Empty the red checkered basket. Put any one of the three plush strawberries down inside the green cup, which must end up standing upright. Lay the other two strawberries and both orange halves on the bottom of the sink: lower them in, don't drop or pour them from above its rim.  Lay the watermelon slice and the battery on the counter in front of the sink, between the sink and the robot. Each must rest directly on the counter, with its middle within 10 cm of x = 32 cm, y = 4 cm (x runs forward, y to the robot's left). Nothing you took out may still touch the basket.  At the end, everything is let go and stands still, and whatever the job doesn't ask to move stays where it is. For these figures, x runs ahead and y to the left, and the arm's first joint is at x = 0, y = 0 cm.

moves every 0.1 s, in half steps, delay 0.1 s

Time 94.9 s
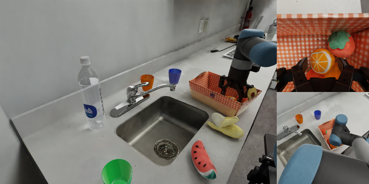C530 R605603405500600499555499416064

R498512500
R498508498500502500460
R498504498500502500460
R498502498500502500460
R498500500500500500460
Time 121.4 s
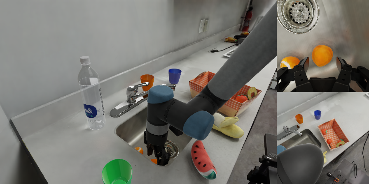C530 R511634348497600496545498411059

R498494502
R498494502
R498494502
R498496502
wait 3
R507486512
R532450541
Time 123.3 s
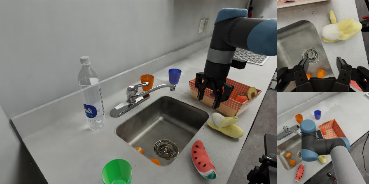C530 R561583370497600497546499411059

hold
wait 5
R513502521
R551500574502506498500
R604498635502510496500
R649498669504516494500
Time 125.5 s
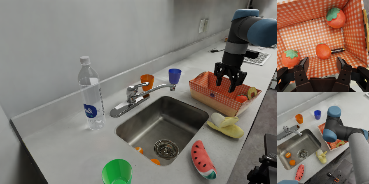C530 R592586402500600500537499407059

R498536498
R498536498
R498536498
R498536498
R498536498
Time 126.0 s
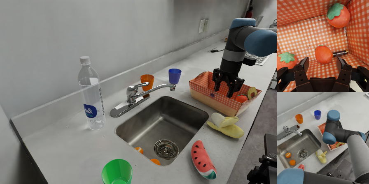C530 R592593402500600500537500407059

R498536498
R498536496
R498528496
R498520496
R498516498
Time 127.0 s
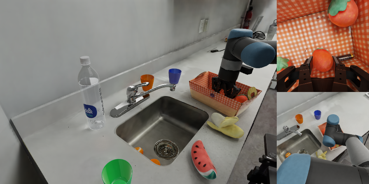C530 R592602402500600500537500407040

R500502498500500500464
R498502498500500500464
R500500498500500500464
hold
hold
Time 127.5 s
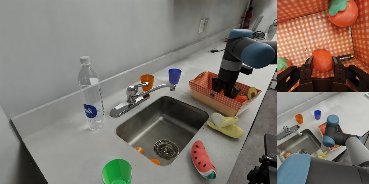C530 R592602402500600500537500407036

hold
hold
R500488500
R500476500
R500466502
R500464502
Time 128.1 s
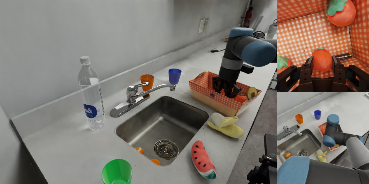C530 R592600402500600499537500407036

R500462504
R500462504
R500462504
R500462504
R500462504
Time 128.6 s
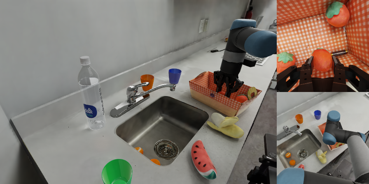C530 R592593402500600499537499407036

R500460504
R500462502
R500460504
R500462504
R500460504
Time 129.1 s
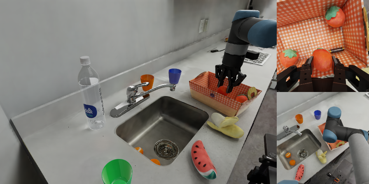C530 R592585402500600499537499407036

R500462502
R500462504
R500466504
R500470504
R500480502
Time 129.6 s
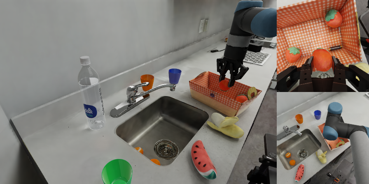C530 R592578402500600499537499407036

R500488502
R500494502
R500496504
R500496504
hold
hold
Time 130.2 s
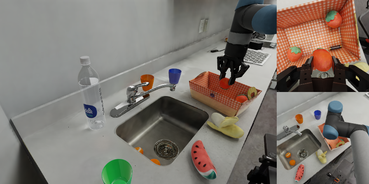C530 R592576402500600500537500407036

hold
R473492481500488500490
R424480445500462500490
R405474428500450500490
R438484449500466500490
R483496483500488500490
R500504498
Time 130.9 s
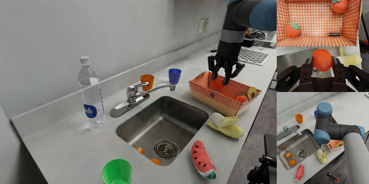C530 R579572393500600500557500418036

R500504498
R500504498
R502504498
hold
R492502498
R468502495500496500490
R433502487500492500490
R395502479500486500490
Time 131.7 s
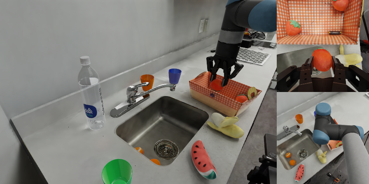C530 R576573392500600500558500419036

R361502466500482500490
R336504449500478500490
R317506426500476498490
R306508403500474498490
R301508379500472500490
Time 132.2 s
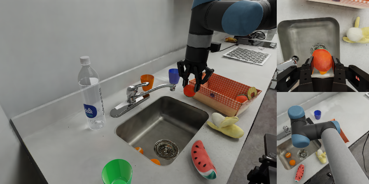C530 R542574380500600500570500429036

R306510355500470500490
R315510336500470500490
R332512322500472500490
R354512317498474500490
R378514318498476500490
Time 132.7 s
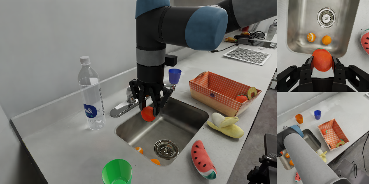C530 R501575345500600500584500446036

R401512331500478500490
R426512353500482500490
R449510388500488500490
R469508429500492500490
R485504469
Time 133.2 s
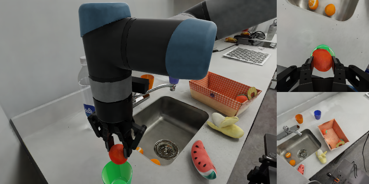C530 R483578312500600500591500459036

R494502492
hold
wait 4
R500512500
R500524500
R500534500
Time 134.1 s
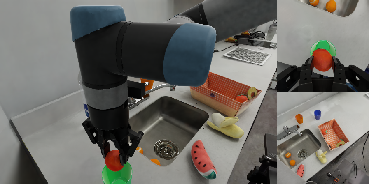C530 R482579310500600500592500460036

R502534498
R502536498
R504536498
R504536498
R504528498
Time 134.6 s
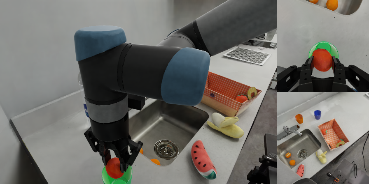C530 R481586310500600500592500460036

R502524498
R502518500
R504518498
R504512498500500498514
R504508498500500498511
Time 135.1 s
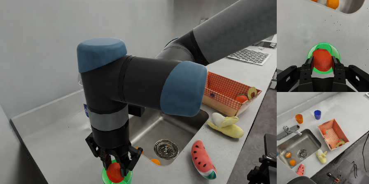C530 R481590310500600500592500460036

R504504500500500498511
R502502500500500500505
hold
hold
hold
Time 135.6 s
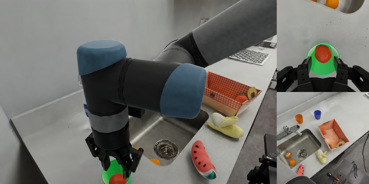C530 R482591310500600500592500460047

hold
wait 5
R500488500500500500523
R500476500500500500523
R500466500500500500520
R498462502500500500507
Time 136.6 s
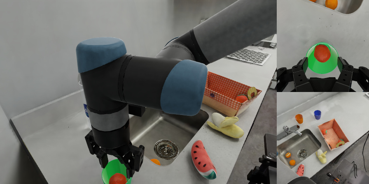C530 R482589309501600500592499460066

R498460502
R496458502
R498462502
R496474502
R498486502
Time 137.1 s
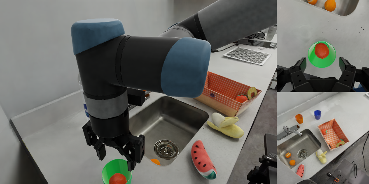C530 R482583309501600500592498460069

R496492502
R496492502
R496492500
R496492500
R498494500
hold
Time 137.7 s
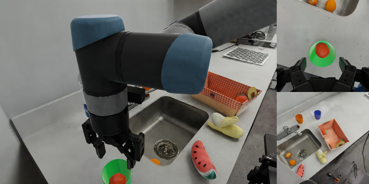C530 R482581310501600500592499460069

hold
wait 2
R511498519500502500500
R541492566498504496500
R587486626498510490500
R635482672495512486500
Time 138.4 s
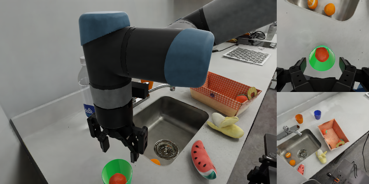C530 R486580316502600499591498459069

R676480688493516484500
R704478679489516483500
R714480650489516485500
R699484613487514487500
R663488573488510491500
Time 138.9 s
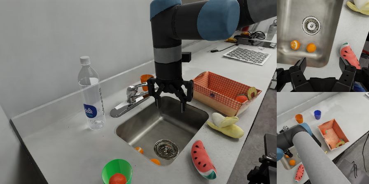C530 R527575354513599492585485449069

R606492541490508494500
R551498514
R514502503
R502504498
hold
